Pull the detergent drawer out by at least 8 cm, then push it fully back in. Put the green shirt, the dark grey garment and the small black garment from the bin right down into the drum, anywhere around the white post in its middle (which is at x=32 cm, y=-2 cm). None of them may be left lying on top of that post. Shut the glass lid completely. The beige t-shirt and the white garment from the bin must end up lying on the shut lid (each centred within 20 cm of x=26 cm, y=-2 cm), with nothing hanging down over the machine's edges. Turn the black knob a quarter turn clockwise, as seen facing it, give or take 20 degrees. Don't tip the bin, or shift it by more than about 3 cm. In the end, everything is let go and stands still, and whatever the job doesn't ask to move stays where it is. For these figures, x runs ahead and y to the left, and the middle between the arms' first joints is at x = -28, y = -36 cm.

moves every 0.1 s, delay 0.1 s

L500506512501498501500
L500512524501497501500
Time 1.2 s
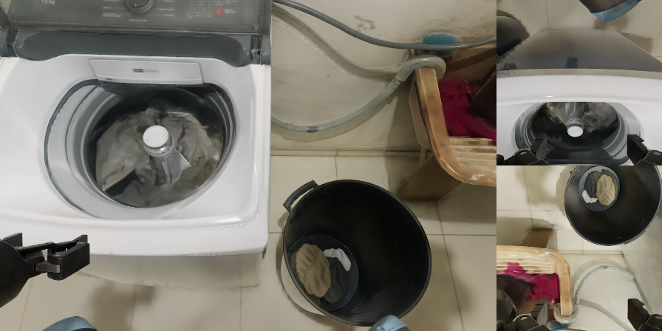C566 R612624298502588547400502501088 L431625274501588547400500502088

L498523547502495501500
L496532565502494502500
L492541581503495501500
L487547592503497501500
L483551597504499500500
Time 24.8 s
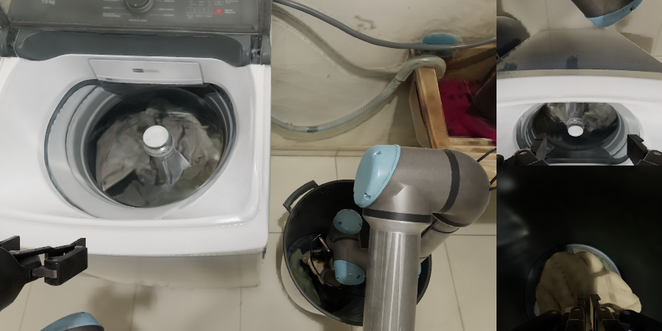C566 R572810293500598478401503515009 L431624272501588548400500503088

R535372507502486499491
R538373507503485499491
R540373506504485499491
R544374505505485499491
R547375504505485499491
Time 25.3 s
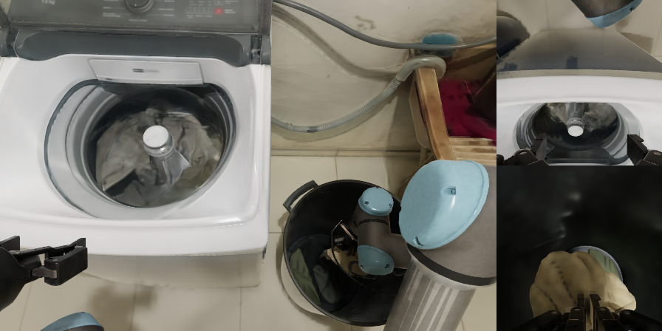C566 R582771296504598481400504500009 L431624272501588548400500503088

R552377502506485498491
R555379501507484498491
R563383500507484497491
R569387499508484496491
R582399497507484495491
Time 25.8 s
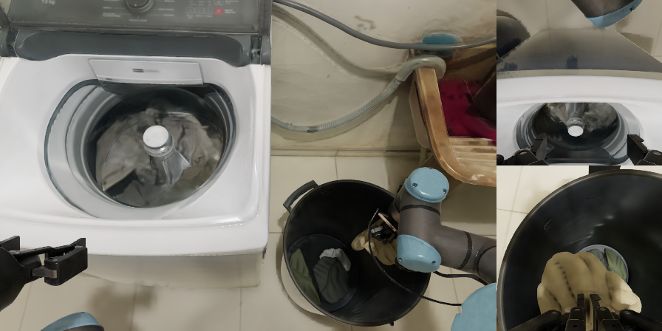C566 R598734298508599488402506484009 L431624272501588548400500503088

R593410496506483495491
R606441493504483495491
R615470491502483497491
R612512489500483500491
R606545489499483503491
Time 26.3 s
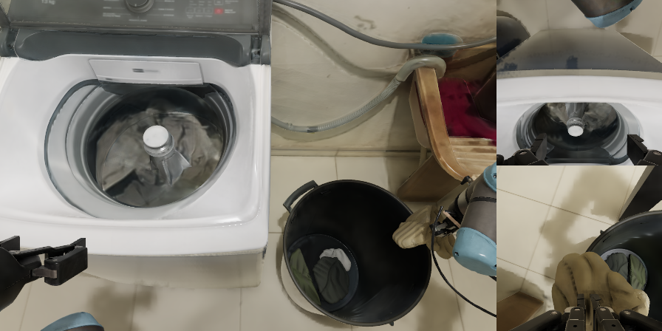C566 R626712297514599496406512467009 L431624272501588548400500503088

R589577487499483507491
R574598486499483510491
R557613484499483512491
R545622484500483514491
R533627483500483514491
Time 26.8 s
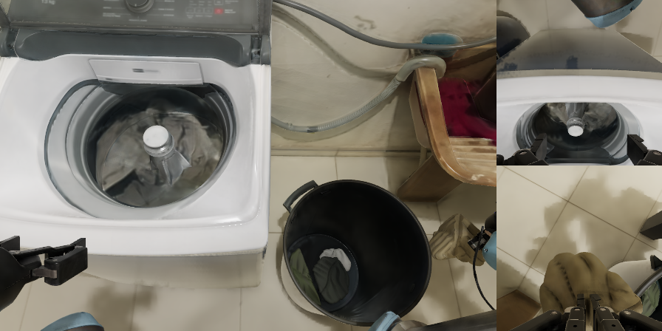C566 R653733294507600497413505450009 L431624272501588548400500503088

R526630483501484514491
R520631483502484513491
R516632482503484512491
R512633481504484510491
R509633481505485508491
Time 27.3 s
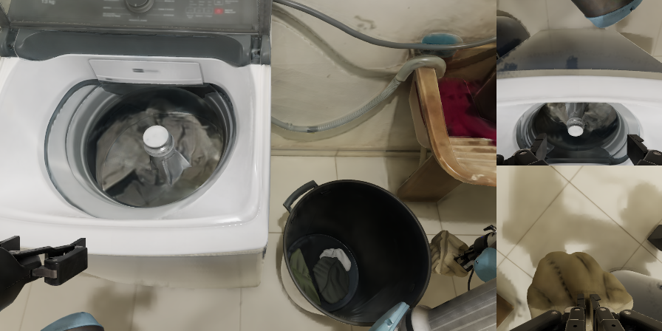C566 R661772289494600498423494436009 L431624272501588548400500503088

R507634480505484506491
R505634480505484504491
R504634480504483500491
R504634480504482497491
R511633480502481493491
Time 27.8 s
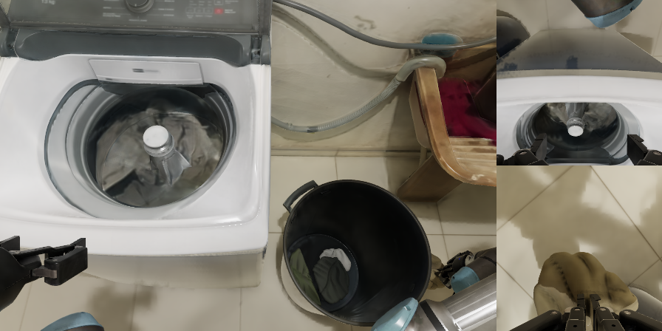C566 R664812284488599501436493424009 L431624272501588548400500503088

R518631480501480489491
R542612479499484489491
R565594477499488490491
R576571478499492494491
R581554480499496496491
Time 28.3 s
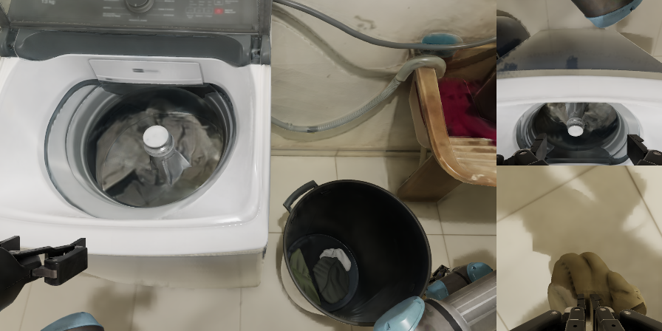C566 R674848278497600501450499413009 L431624272501588548400500503088

R576544482
R572540483
R566542485
R562544486
R552545488
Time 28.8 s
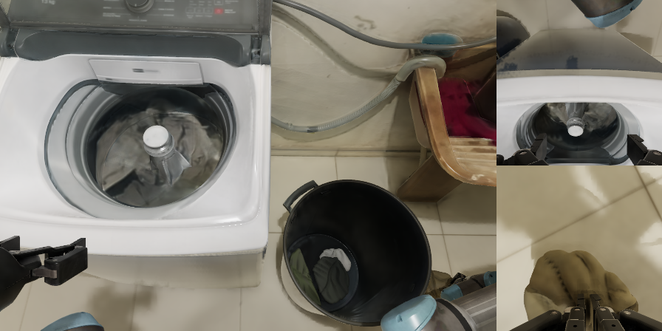C566 R696862273500600500453500412009 L431624272501588548400500503088

R544544489
R532538491
R523532493
R516528495500500501518
R511525496500500501518
